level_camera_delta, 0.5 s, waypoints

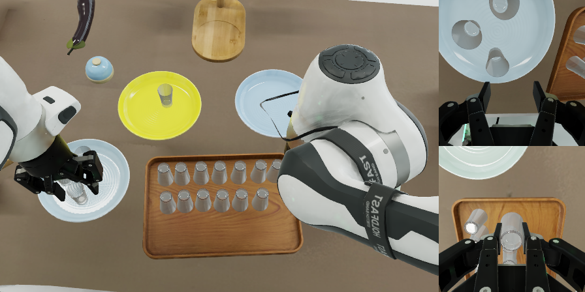R 154 741 334, 0 100 1, 4 1 -100, 27. L -238 761 324, 20 97 -10, 97 -19 12, 61. Camera 850, 2 87 49, 100 -2 0

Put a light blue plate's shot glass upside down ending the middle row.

R493501505499500499473 L495501498499499502501
